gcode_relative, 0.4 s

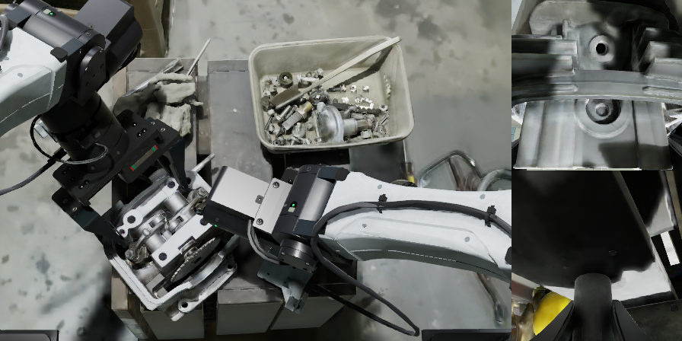R 186 -95 28, 44 -23 -87, 45 89 -1, 22. L 157 104 97, -44 -43 -79, 71 -71 0, 85. Camera -61 38 941, 29 -6 -95, -1 -100 5

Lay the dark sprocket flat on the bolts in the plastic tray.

T1 G91 G1 X0.4 Y1.3 Z-0.8 A0.1 B0.2 C0.0 S46.1
T2 G91 G1 X0.0 Y0.0 Z0.0 A0.0 B0.0 C0.0 S76.5
